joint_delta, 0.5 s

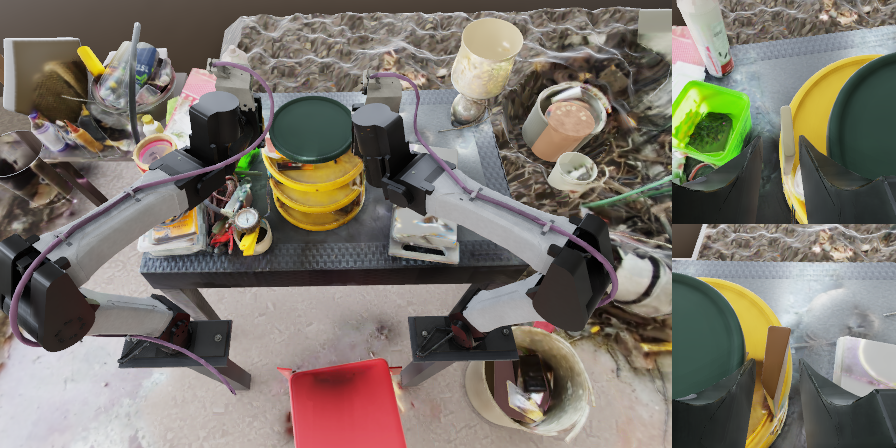R joints 46 77 63 -5 43 13, 354 -102 275, 97 2 -24, 2 -100 0, 32. L joints -34 75 61 -2 -24 -7, 380 130 273, 96 -15 -25, -16 -99 1, 26. Camera -186 -21 847, 48 -2 -87, -2 -100 1

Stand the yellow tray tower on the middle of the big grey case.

R496506479517482491468 L499510497507508504474
